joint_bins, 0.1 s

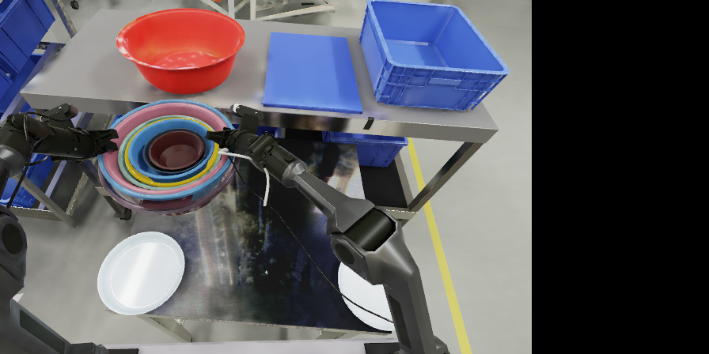R joints 38 131 -117 -18 26 53, 526 76 151, 72 41 -56, -16 88 44, 26. L joints 20 106 -85 -32 47 19, 469 386 159, 58 -18 -80, -19 92 -34, 25. Camera -14 8 701, 60 -4 -80, -1 -100 4

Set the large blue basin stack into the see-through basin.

128 128 128 128 128 128 0 128 128 128 128 128 128 0
